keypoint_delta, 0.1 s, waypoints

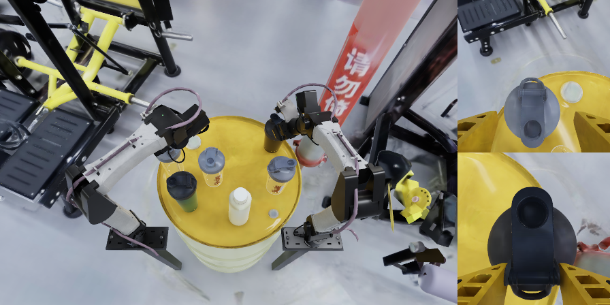R 199 817 562, -30 83 47, 86 1 52, 42. L -212 724 468, -43 74 52, 74 -5 67, 67. Camera 986, 0 87 49, 100 0 0

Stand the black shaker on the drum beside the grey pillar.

R499500500481500487523500513 L501500500503500502496500496
